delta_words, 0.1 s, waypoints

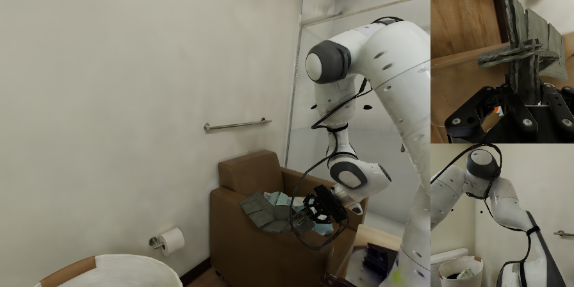R 399 498 738, -50 76 42, -36 -62 70, 36. Camera 458, 0 24 97, 100 -1 0

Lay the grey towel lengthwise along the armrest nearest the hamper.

R right 14 down 4 away 6 ccw 2 tipright 2 close 36
